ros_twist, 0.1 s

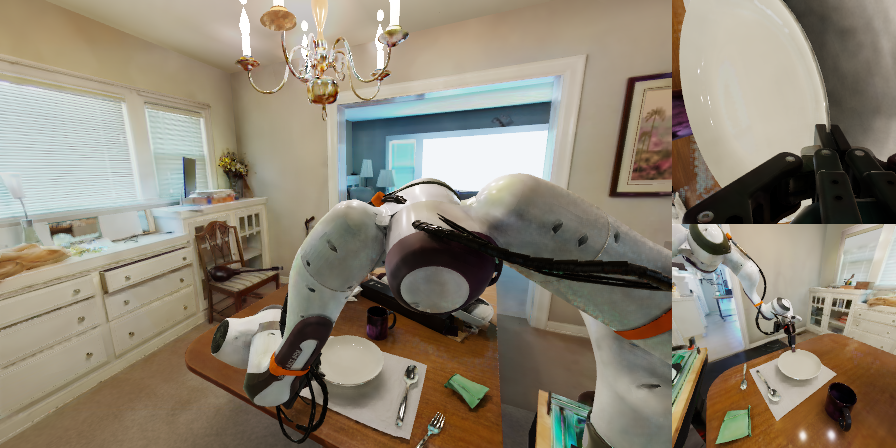R 594 28 53, -16 -72 -68, 15 66 -74, 4. Camera 147 516 627, 60 -77 -21, -79 -61 -1

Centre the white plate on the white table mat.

twist: {linear: {x: 0.013, y: 0.005, z: 0.010}, angular: {x: -0.05, y: -0.01, z: 0.02}}
gripper: {position: 0.000}
